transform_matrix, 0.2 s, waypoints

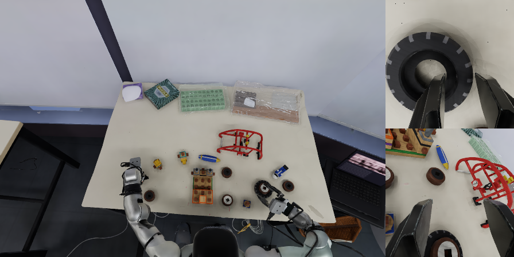R 260 -228 134, 66 69 -30, 71 -43 56, 51. L 323 334 25, 24 7 -97, 26 -96 -1, 29. Camera 71 60 1021, 48 2 -88, 4 -100 0
right matrix: -0.251 0.710 0.658 0.260 0.582 -0.432 0.689 -0.228 0.774 0.556 -0.304 0.134; gripper: 0.051
left matrix: 0.934 0.263 0.242 0.323 0.252 -0.965 0.075 0.334 0.253 -0.009 -0.967 0.025; gripper: 0.029

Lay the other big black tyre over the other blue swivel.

right matrix: -0.251 0.714 0.653 0.261 0.575 -0.433 0.694 -0.225 0.778 0.550 -0.302 0.135; gripper: 0.050
left matrix: 0.935 0.259 0.243 0.324 0.249 -0.966 0.070 0.333 0.253 -0.005 -0.967 0.025; gripper: 0.025
